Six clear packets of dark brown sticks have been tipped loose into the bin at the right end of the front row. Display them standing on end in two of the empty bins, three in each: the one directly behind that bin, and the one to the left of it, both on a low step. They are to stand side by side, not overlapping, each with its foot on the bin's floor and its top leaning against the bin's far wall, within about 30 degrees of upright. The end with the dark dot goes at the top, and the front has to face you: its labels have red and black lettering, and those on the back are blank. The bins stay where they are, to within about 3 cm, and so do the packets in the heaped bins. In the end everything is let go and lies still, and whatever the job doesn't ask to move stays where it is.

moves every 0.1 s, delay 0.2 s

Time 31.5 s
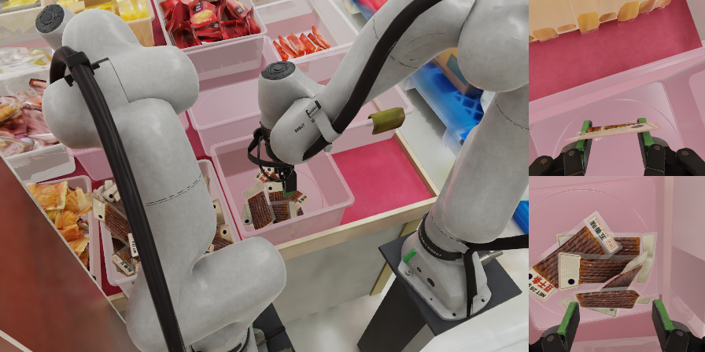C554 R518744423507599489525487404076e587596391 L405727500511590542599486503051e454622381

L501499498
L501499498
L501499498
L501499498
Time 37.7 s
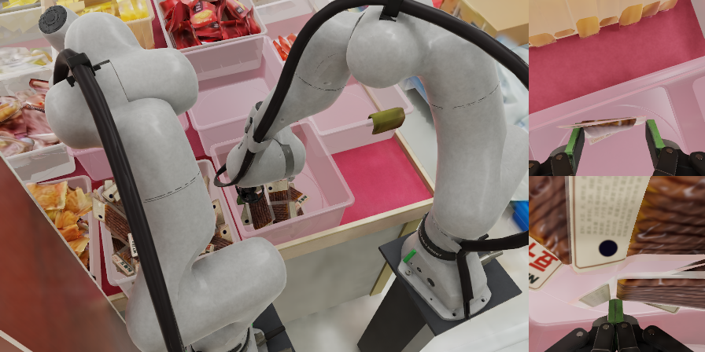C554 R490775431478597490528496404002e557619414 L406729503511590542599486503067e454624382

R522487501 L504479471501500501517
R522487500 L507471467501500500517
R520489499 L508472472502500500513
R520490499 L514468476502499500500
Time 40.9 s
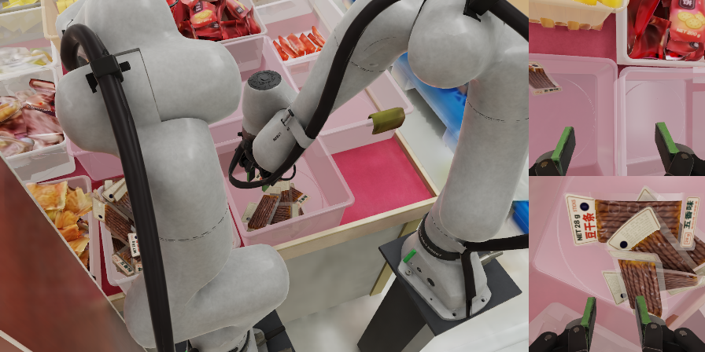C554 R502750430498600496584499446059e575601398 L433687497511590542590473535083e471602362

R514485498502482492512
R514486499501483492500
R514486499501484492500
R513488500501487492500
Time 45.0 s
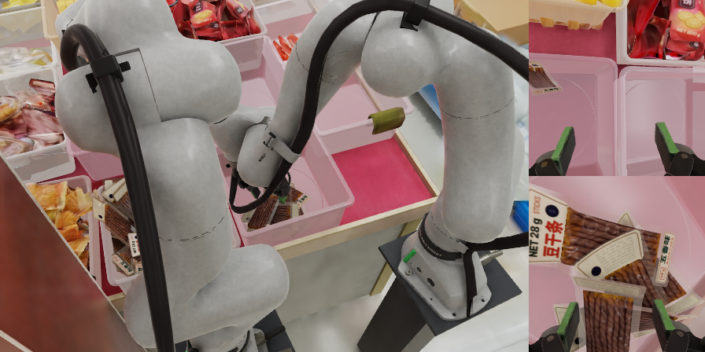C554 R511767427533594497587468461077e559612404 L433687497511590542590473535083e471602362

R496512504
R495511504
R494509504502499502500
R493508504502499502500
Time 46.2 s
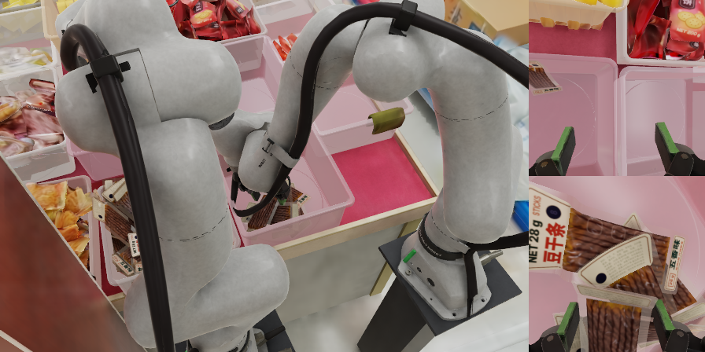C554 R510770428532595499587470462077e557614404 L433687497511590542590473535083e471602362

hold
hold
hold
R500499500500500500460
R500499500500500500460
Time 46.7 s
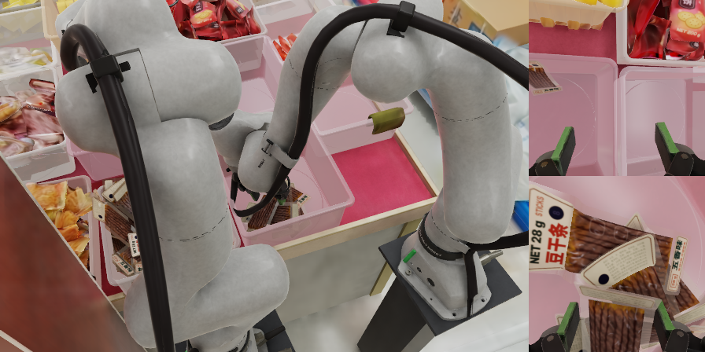C554 R510770428532595499587470462077e557614404 L433687497511590542590473535083e471602362

R500499500500500500460
R501499500500500500460
R502499499500500499460
R502499499500500499460
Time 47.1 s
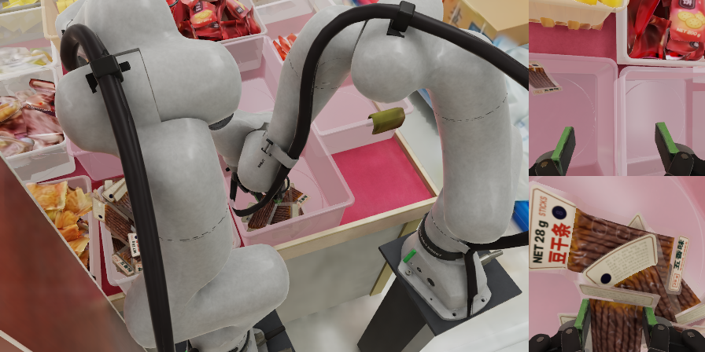C554 R510770429532595499587470461052e557614404 L433687497511590542590473535083e471602362

R502499499500500499460
R503499499500500499460
R502499499
R502499499
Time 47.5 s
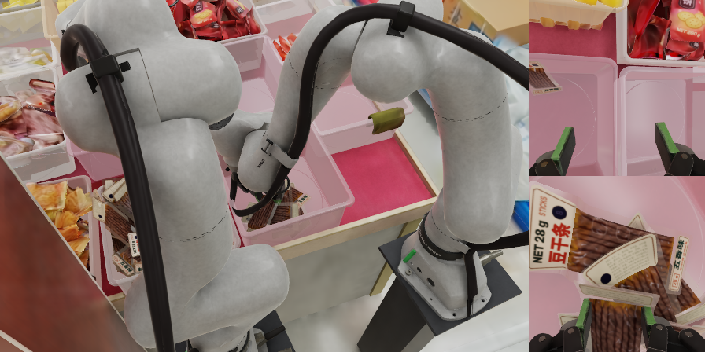C554 R510770429532595499587470461051e557614404 L433687497511590542590473535083e471602362

R502499499
R502499499
R502499499
R502499499
R502499499
R502499499
R502499499
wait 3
R500494500 L502499498501502499500
R499489500 L505498496502504498500
R497476501500501501490 L511495490505508496500
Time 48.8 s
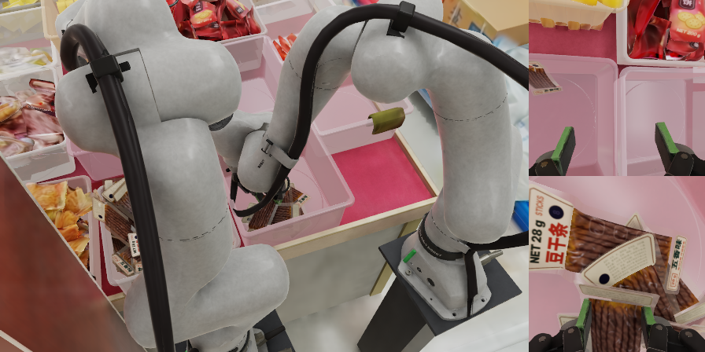C554 R510770428533594499587469461051e557614404 L433687497511590542590473534083e471602361

R494465501 L517492485508511494500
R493454502497502505490 L521489480511513493500
R494447501495503507490 L523487477512514493500
R496450500493504508490 L521487478511513494500
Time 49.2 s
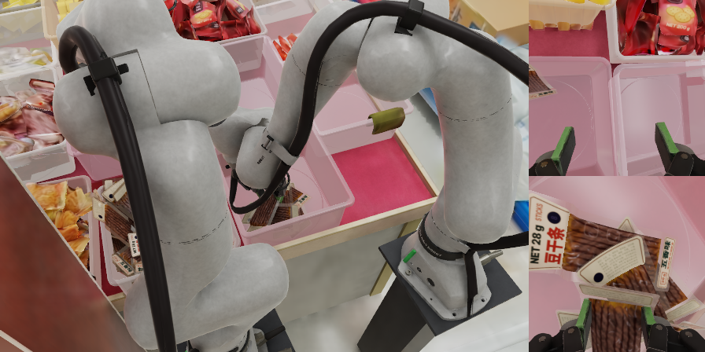C554 R510763429535594499586468461051e560611403 L436686495518587546592468524083e471601359

R502451501491505510490 L522487478511512495500
R506451501489506512490 L523487478511512495500
R507453502488506513490 L523488479511512494500
R508451504488507514490 L524488478511512494500
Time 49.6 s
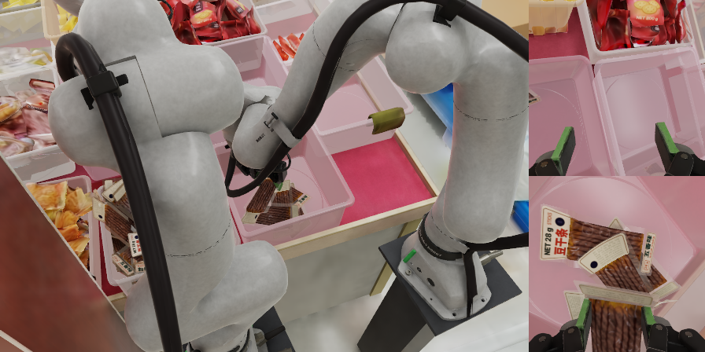C554 R511750430529595492586470458051e570604400 L440684490528580553592462508083e472598353

R507449505487507514490 L524487478512513494500
R505452505488507514490 L523487479511512494500
R500454512487508514490 L524486479512512494500
R495455518486509515490 L524485479513512494500
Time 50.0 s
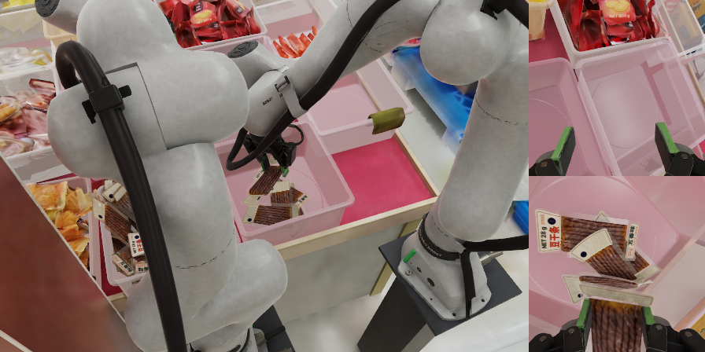C554 R514736432519596478585473455051e581599397 L445682485537572558591459493083e474597348

R492464520488507513490 L521485481512510494500
R484468529488507513490 L520485482512509494500
R477472535487508513490 L520485482512509494500
R473475537487508512490 L519485483512509495500
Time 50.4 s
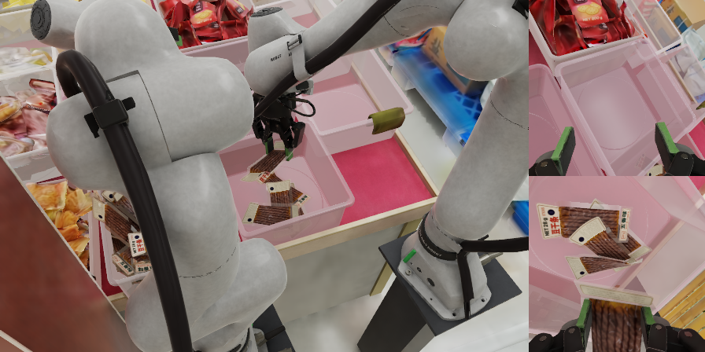C554 R515725435508593465584475451051e587597397 L450680480545564562588458480083e476595344

R470478543487508512490 L518485483512509495500
R467481546486508512490 L517484484513508495500
R466483547486507511490 L517484485513508495500
R465483550486507511490 L516485486512507495500
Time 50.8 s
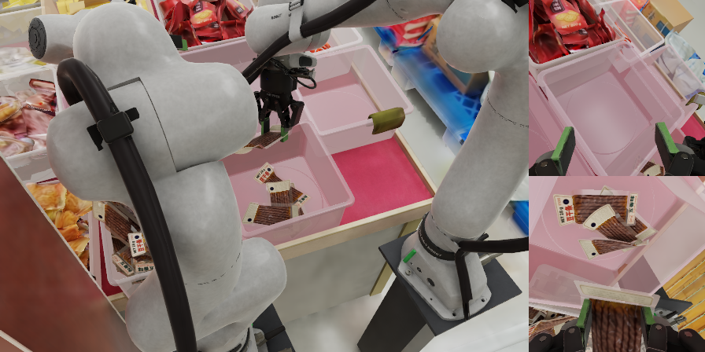C554 R510716443496588453582476448051e586598401 L454678476551557564585459468083e477595340

R464483552486508511490 L515485487511506495500
R465483551486508511490 L513485488510505495500
R465483552485508511490 L512485489510505495500
R465482553485507511490 L512485489510505495500
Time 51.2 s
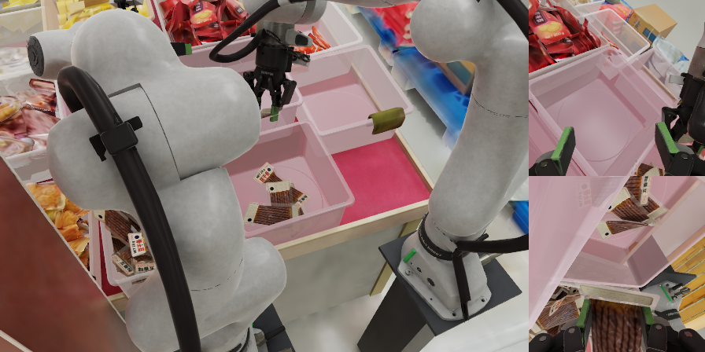C554 R504710454486580441579474445051e581603410 L457677473556550566582461460083e478594338

R466483553486507511490 L511485490509504495500
R466483555486507511490 L509486492508503496500
R466483555485507511490 L508486494507502496500
R467484553486507510490 L507486496506502496500
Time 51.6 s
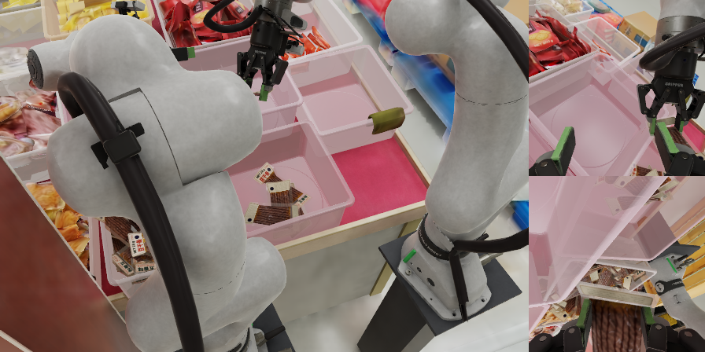C554 R497704464477569431578471445051e577610421 L460676470559545567580462454083e478594336

R473489544490506507490 L505487497505502496500
R475491540491506506490 L504488497504502496500
R475490535492506506490 L504488497504501496500
R476489533492506506490 L504488498504501496500
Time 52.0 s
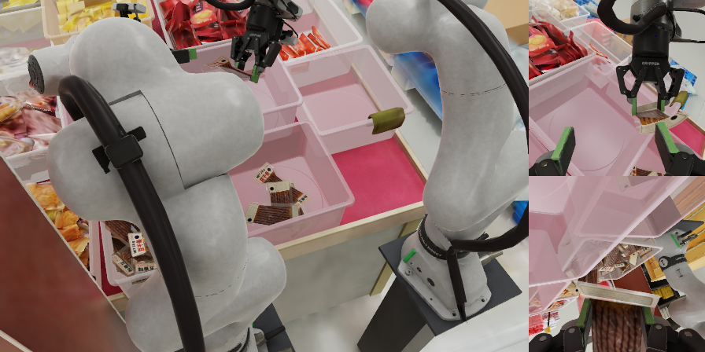C554 R492700474471559424577468445051e573619431 L461675469560543567580463452083e479594335

R479490532493506506490 L504490498503501497500
R482491530494505506490 L503492498503501498500
R484493527495505505490 L503492498503501498500
R484494526496505505490 L503493499503501498500
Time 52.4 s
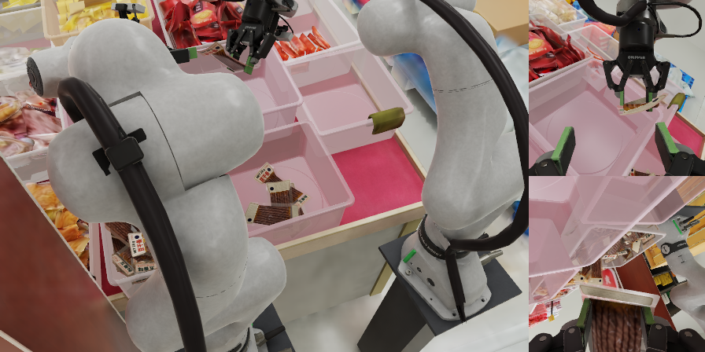C554 R489697478468553421577466446051e572626437 L461674469561541568579463451083e479594335

R484494525496505505490 L503493499502501498500
R485493524496505505490 L502494499
R486493524496505505490 L502496499
R487494522497505505490 L501498499
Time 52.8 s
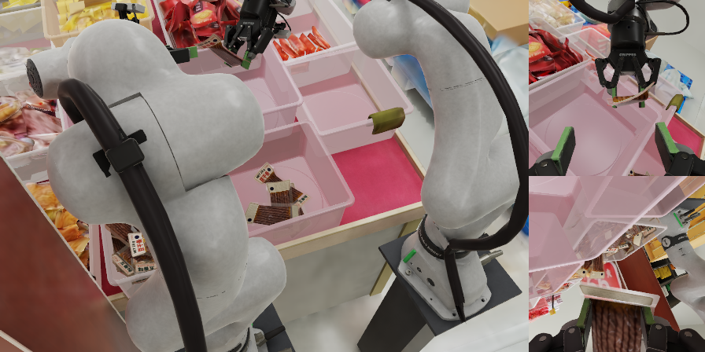C554 R487696481467549420577465447051e571631441 L462672469562539568578463449083e479594334

R489496520498505504490
R490496517499505504490
R490496516499504504490
R490496515499504504490
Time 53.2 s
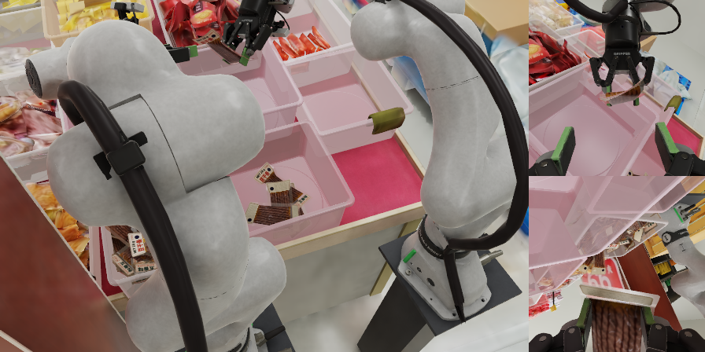C554 R486695483466548419577464447051e571634442 L462672468563538568578463449083e479593334

R490496515499505504490
R493498513499504504490
R495500510500503503490
R496501506
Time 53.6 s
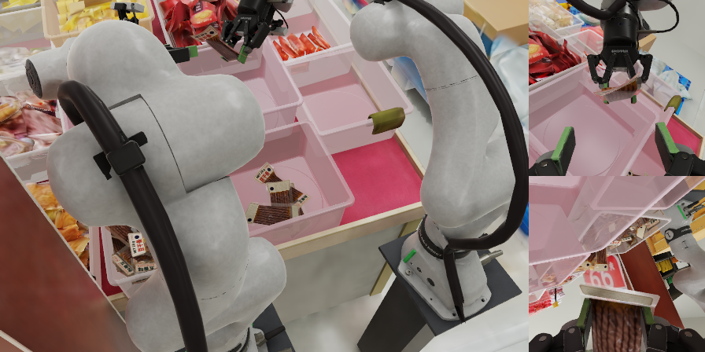C554 R485694485463546419576466445051e571635444 L462672468563538568578463449083e479593334

R496501502
R496500500
R497500500
hold
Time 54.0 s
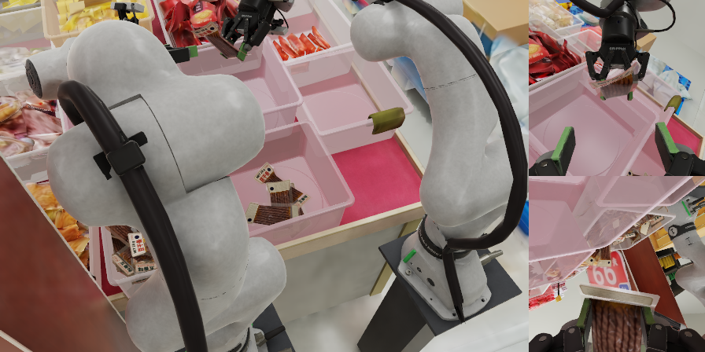C554 R484694486461545420576467445051e572636445 L462672468563538568578463449083e479593334

hold
hold
hold
R501501498
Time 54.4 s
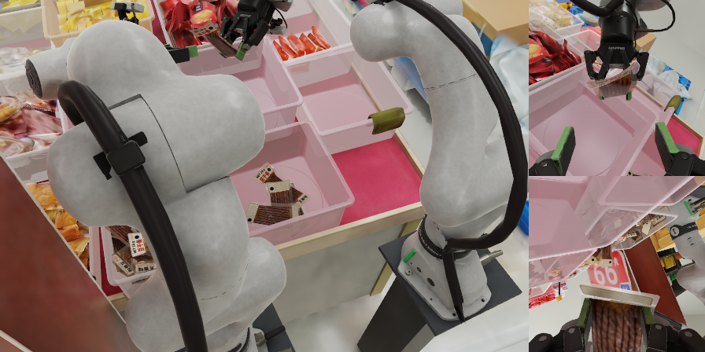C554 R483694487461546420576467444051e572636445 L462672468563538568578463449083e479593334

R501501498
R501501498 L503502504
R501501499 L506504508
R502501499 L514508517
R502501499 L519514525
R502501499 L524519534
R502500499 L526522540499498501500
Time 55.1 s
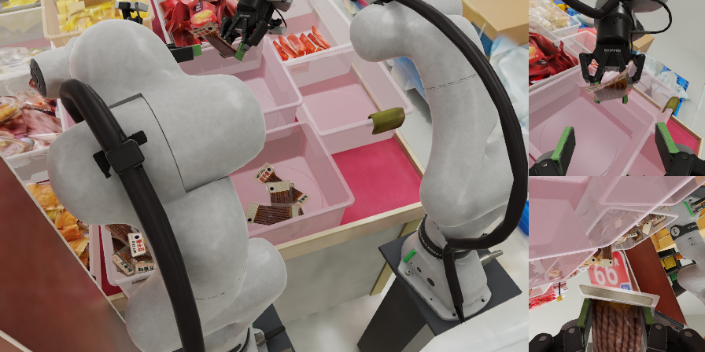C554 R483694486461546420576467444051e572636445 L466672470564537568577462448083e479594335

L520518536
L517517536
L516516536
L514514534
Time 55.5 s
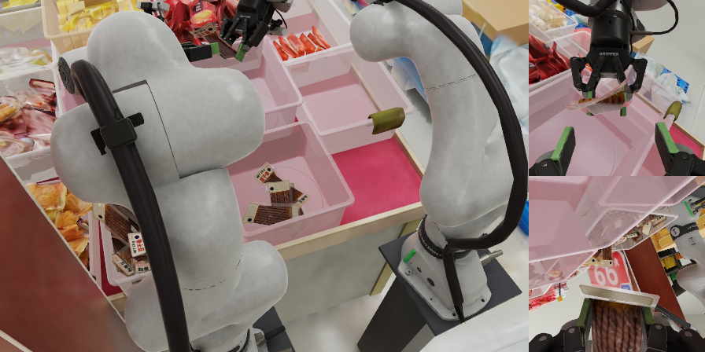C554 R484695486461546420576467444051e572636444 L475678479564537568577462449083e478595341

L513513532
L508511527
L504508522
L500506517
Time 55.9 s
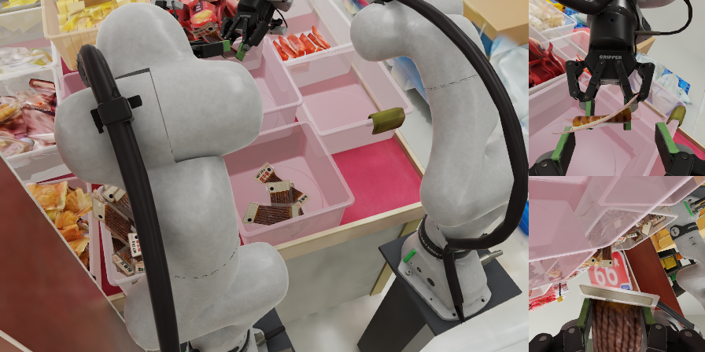C554 R484694486461546420576467444051e572636444 L480681484564537567577462449083e477596346

L498504514
L497503512499498501460
L498502511499498501460
L498502511499498501460
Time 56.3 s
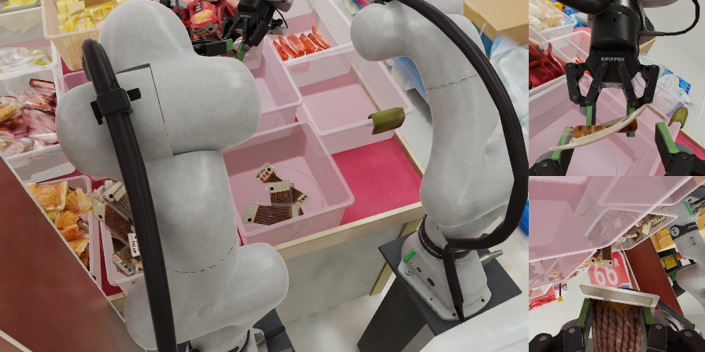C554 R484694486461546420576467444051e572635444 L480681485564537567577462449080e477596348

L498502509499499501460
L500501507500499500460
L502500504500500499460
R498499498 L500500503500500499460
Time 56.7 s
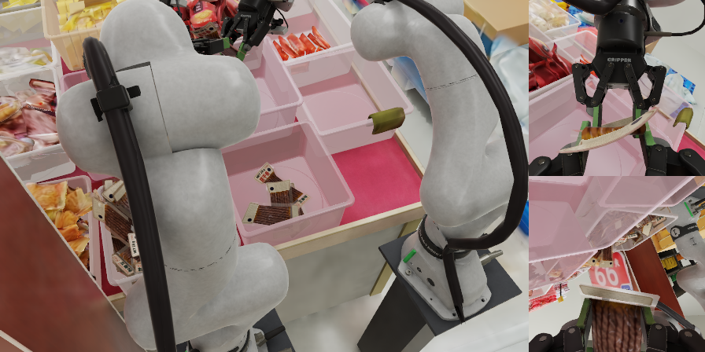C554 R484695487461547421575467443051e572635444 L479682487562538568578463450052e477596349

R497499497 L500499502500500499460
R497499497 L500499502500499499460
R497499497 L500499502
R497499497 L500499502
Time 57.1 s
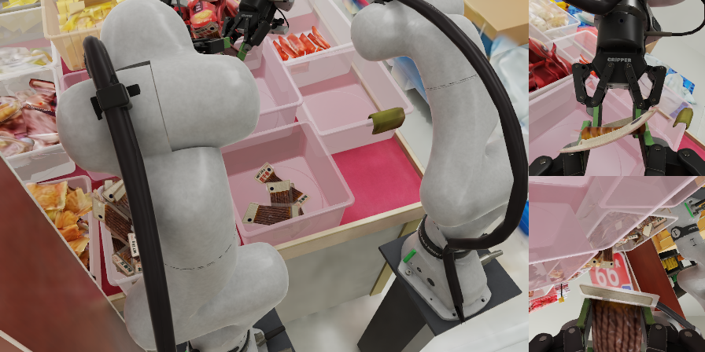C554 R484695487461547421575467443051e572635444 L480682488562538568578463450051e477597349

R497499497 L500499502
R497499497 L500499502
R497499497499499500520 L500499502
R497498497499499500520 L500499502
R500496502499499500520 L500499502
R503494507499499500512
R514491515501499501500 L493497498498499501490
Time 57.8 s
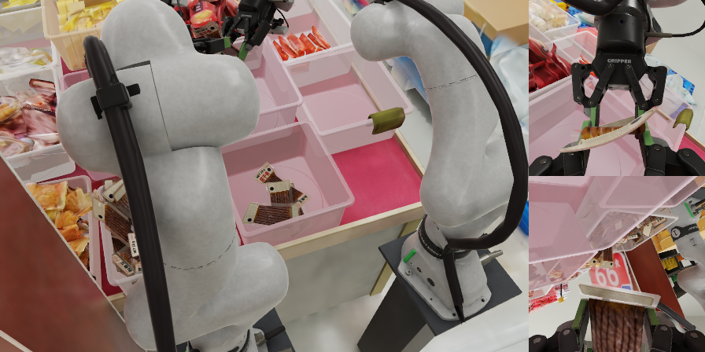C554 R484694486461547421576467444067e572635444 L480682488562538568578462450051e476597349

R523489521502498502500 L488495495496499502490
R537490521506495505506 L489494498491497504490
R548492520509493508506 L491494500487497506490
R540495513507494506505 L495493500489497506490
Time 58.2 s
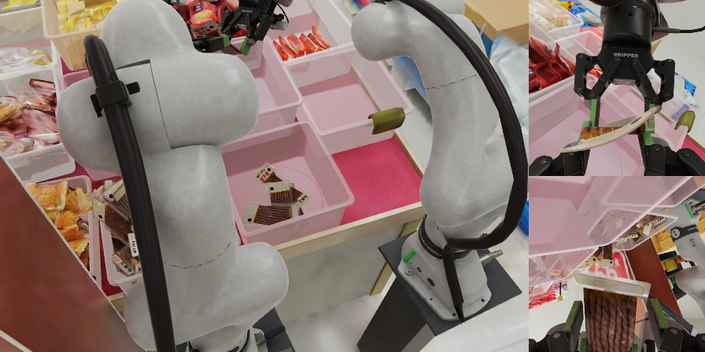C554 R487691490461548422577471444071e573635444 L478682489561541569579461453051e476597350

R543497505509493507500 L506496507488496507490
R547499497511491509500 L514502513486495508490
R543501494510492508500 L516504513487496507490
R546501494512492509500 L519512518487495507490
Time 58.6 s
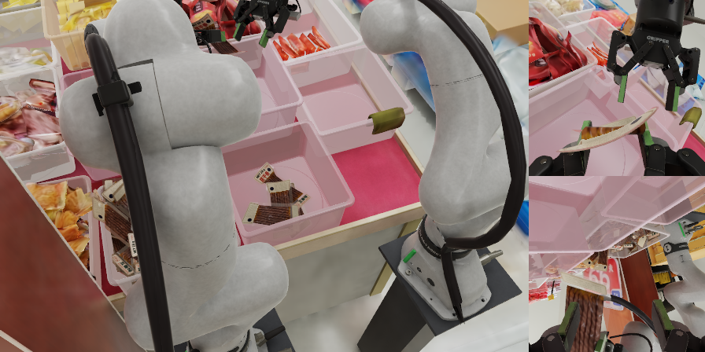C554 R499690493463554424585486448076e578629443 L479682493554554565584461463051e478597351

R548502494513492510500 L519521522486494508490
R544503494512493509500 L516523521487494507490
R545503493513492509500 L517528523487494507490
R546504492514491509500 L516533523487493508490
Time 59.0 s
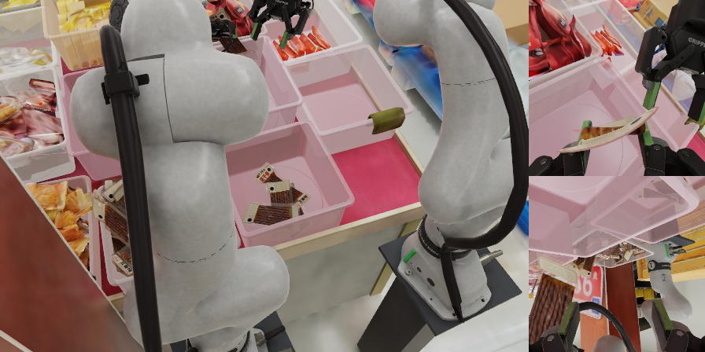C554 R509690492464558427589499455076e582622438 L484686498547564561588462472051e479598355

R542504493512492508500 L512532520488494508490
R538507488513492509500 L513535520488494508490
R535511484514491509500 L512537520488493508490
R529512483512491508500 L508533517490494508490
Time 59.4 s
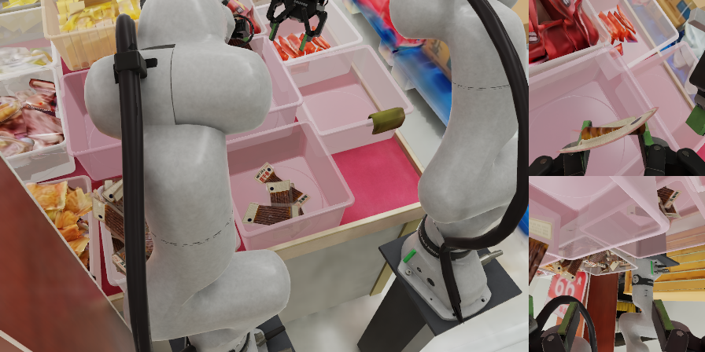C554 R521691490465565432593515466076e587613431 L491696505537576554593466484051e480603364

R523516475513490508500 L507535519490493508490
R517521469515489509500 L506537520489493509490
R513520471513490507500 L503530517491494508490
R509522465513489506500 L502529518492494509490
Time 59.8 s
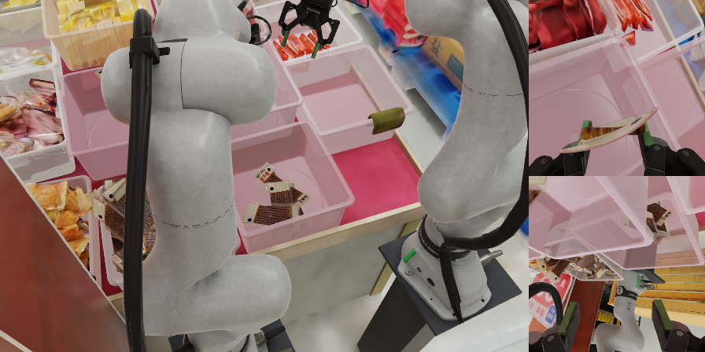C554 R526695485465570437594528479076e590607423 L495707510528583547595471495051e483608373

R507524463514488507500 L500529519492493509490
R506522467513490506500 L498524517493494509490
R506523465513489506500 L497523518493495508490
R507525463515487506500 L496523518493496508490
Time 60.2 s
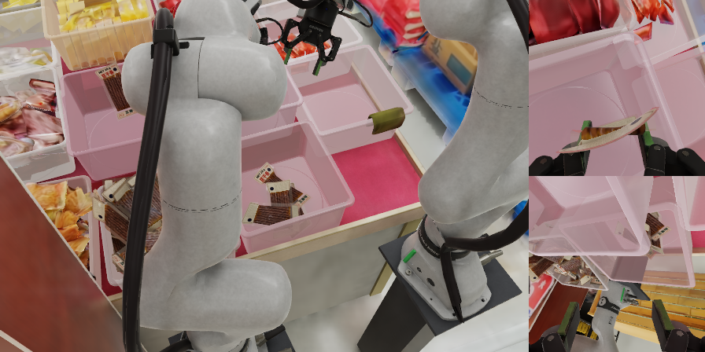C554 R526701476467574442593536492076e592602415 L497714514521588544597476503051e486613379

R507522469513489505500 L494519514493497507490
R507523466513488505500 L493518514493498506490
R507524465514487506500 L492517514493498506490
R507521470513488505500 L491514511494498506490
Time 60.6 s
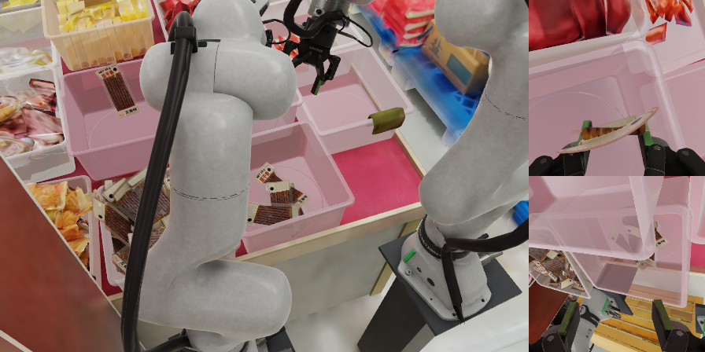C554 R526708465469579448590543510076e594598406 L498721520515590540598480508051e490619386

R506522467513487505500 L491512509495499506490
R505523466514486506500 L492510507496500505490
R504520471513489505500 L492507505496500505490
R504521468513488505500 L491506504496500504490
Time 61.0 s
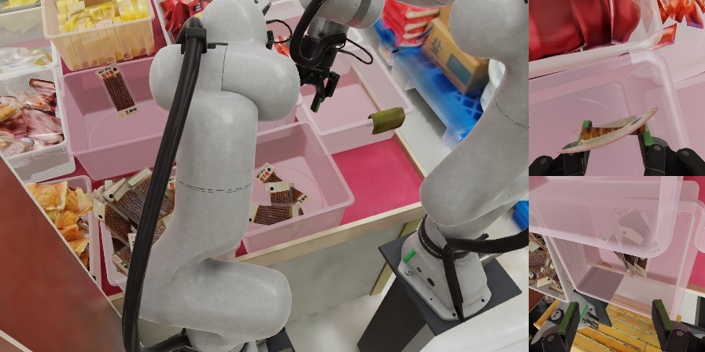C554 R527715456471583453585545527076e596596399 L498725523513591539598482511051e491623389

R502522466514487506500 L491506504496500505490
R501518471511489505500 L491505502496501504490
R501520468512488505500 L491504501496501504490
R501521467513487506500 L492503499497501504490
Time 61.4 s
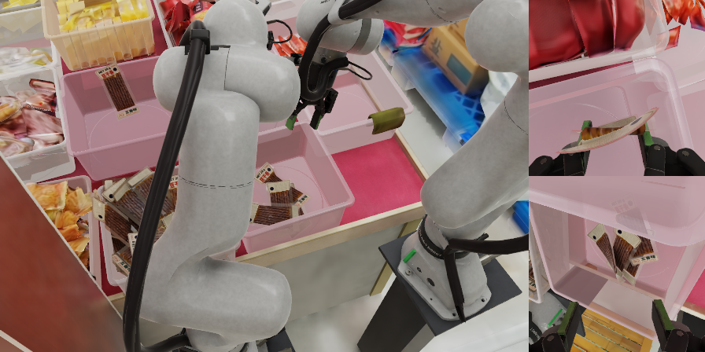C554 R528722446474588460578544544076e598594392 L498727526512592538598482512051e491626391

R500518472511489505500 L492502498497501504490
R501519469511488505500 L492501498497501504490
R500519471511488505500 L492501498497501504490
R500518473511488504500 L492501497497501504490
